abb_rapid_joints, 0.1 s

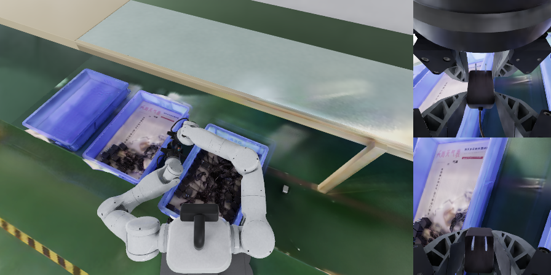R joints -170 88 164 -63 175 12 -48, 558 159 189, 40 37 -84, -10 -89 -44, 32. L joints 54 -43 -36 -121 -65 47 62, 530 166 183, 91 9 -41, -12 -89 -45, 32. Camera -118 -21 1251, 55 0 -84, 1 -100 1
T_ROB_R: MoveAbsJ [-170.5,87.9,164.4,-63.1,174.6,11.9,-48.4], vmax, fine, tool0;
T_ROB_R: g_MoveTo 32.2;
T_ROB_L: MoveAbsJ [53.6,-42.7,-36.5,-120.6,-65.0,46.5,62.3], vmax, fine, tool0;
T_ROB_L: g_MoveTo 32.2;

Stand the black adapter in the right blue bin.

T_ROB_R: MoveAbsJ [-170.4,88.0,164.3,-63.0,174.7,12.0,-48.7], vmax, fine, tool0;
T_ROB_R: g_MoveTo 18.4;
T_ROB_L: MoveAbsJ [53.7,-42.6,-36.5,-120.8,-65.0,46.5,62.4], vmax, fine, tool0;
T_ROB_L: g_MoveTo 46.9;
